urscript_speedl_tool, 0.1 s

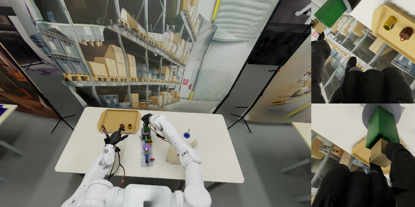R -56 1012 654, -46 87 -15, 27 -2 -96, 24, tips 14 -119 203, 15 -155 196, -3 -123 128, 10 -123 116, 29 -121 107. L -219 1008 551, 82 26 51, -53 0 85, 44, tips -14 117 224, -9 169 206, -14 122 126, 0 125 114, 14 123 106. Camera 1255, 2 75 66, 100 -3 0

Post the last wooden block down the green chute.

speedl(in_tool([0.007, -0.001, 0.024, 0.02, 0.00, -0.01]), a=5) # right
rq_move(206) # right
set_thumb([0.000, 0.000, 0.000]) # right
set_index([0.000, 0.000, 0.000]) # right
set_middle([0.000, 0.000, 0.000]) # right
set_ring([0.000, 0.000, 0.000]) # right
set_little([0.000, 0.000, 0.000]) # right
speedl(in_tool([0.000, 0.000, 0.000, 0.00, 0.00, 0.00]), a=5) # left
rq_move(124) # left
set_thumb([0.000, 0.000, 0.000]) # left
set_index([0.000, 0.000, 0.000]) # left
set_middle([0.000, 0.000, 0.000]) # left
set_ring([0.000, 0.000, 0.000]) # left
set_little([0.000, 0.000, 0.000]) # left
